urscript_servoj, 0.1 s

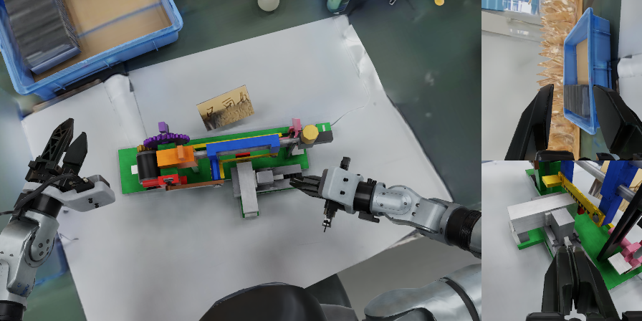R joints -26 -84 64 -18 50 -28 12, 218 -116 67, 50 76 -41, 83 -55 0, 0. L joints -87 94 -95 3 -13 -23 8, 377 192 185, 82 -51 -26, -31 -2 -95, 36. Camera 155 4 824, 17 -5 -98, -30 -95 0
servoj([-0.4455, -1.4741, 1.1178, -0.3112, 0.8761, -0.4873, 0.2037]) # right
rq_move(255) # right
servoj([-1.5111, 1.6369, -1.6504, 0.0475, -0.2211, -0.4087, 0.1407]) # left
rq_move(143) # left

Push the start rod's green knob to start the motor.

servoj([-0.4032, -1.5232, 1.1100, -0.2555, 0.8653, -0.6147, 0.2564]) # right
